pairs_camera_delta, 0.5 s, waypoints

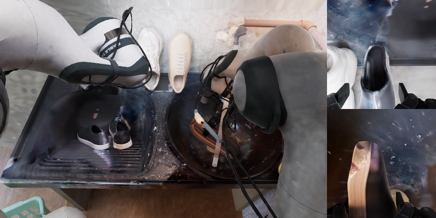R 202 101 951, -34 75 57, 57 -32 76, 69. L -179 -154 830, 10 -8 99, -99 -8 10, 83. Camera 707, 2 -61 -79

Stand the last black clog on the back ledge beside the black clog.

R: position x=-12 y=-6 z=-23 rotation rx=+2.5 ry=-7.6 rz=-1.4 grip=-40 | L: position x=+9 y=+5 z=-10 rotation rx=+4.6 ry=+2.0 rz=+5.9 grip=+6
